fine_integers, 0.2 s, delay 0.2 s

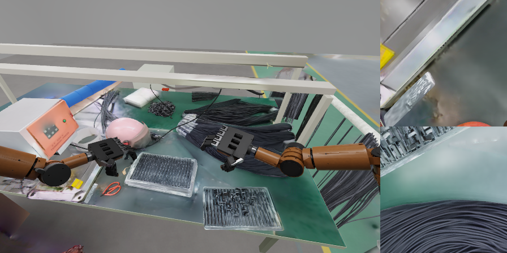R 628 -145 154, 14 4 -99, -93 -34 -15, 111, tips -94 -59 160, -148 -175 145, -124 -197 143, -38 -91 42, -19 -109 35. L 654 383 44, -13 12 -98, 99 -9 -14, 111, tips -95 60 160, -148 176 144, -124 198 142, -36 90 43, -18 109 35. Base. Head 0 39. Camera 95 -1 787, 78 0 -63, 0 -100 0
62830,-14528,15441,-24797,17316,-1464,11056,-9420,-5865,16042,-14761,-17474,14536,-12399,-19700,14308,-3756,-9057,4177,-1873,-10904,3499,65403,38311,4402,-21966,-19926,265,11131,-9494,5988,15968,-14812,17616,14390,-12419,19817,14170,-3650,9032,4345,-1837,10918,3489,0,0,0,5,6850

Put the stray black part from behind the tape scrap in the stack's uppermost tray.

62820,-14529,15459,-24784,17315,-1477,11000,-9336,-5841,16049,-14727,-17441,14554,-12358,-19658,14333,-3760,-9063,4178,-1917,-10931,3413,65426,38365,3951,-21979,-19900,229,11059,-9497,6001,15960,-14799,17602,14395,-12375,19772,14199,-3669,9053,4329,-1838,10922,3494,0,0,2,0,6847
